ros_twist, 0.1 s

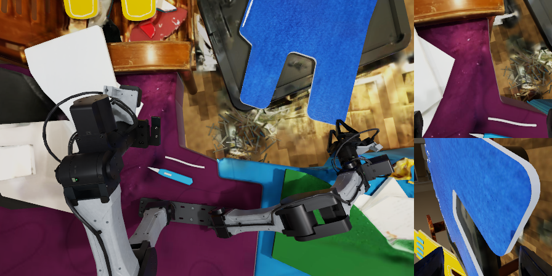R 357 -469 36, 87 16 -47, -46 -7 -88, 60. L 283 138 317, 48 1 -88, 1 -100 -1, 98. Camera 215 -71 916, 7 5 -100, 11 -99 -5

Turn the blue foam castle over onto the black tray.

right_twist: {linear: {x: 0.028, y: 0.003, z: -0.088}, angular: {x: 0.00, y: 0.00, z: 0.00}}
right_gripper: {position: 0.060}
left_twist: {linear: {x: 0.000, y: 0.000, z: 0.000}, angular: {x: 0.00, y: 0.00, z: 0.00}}
left_gripper: {position: 0.098}
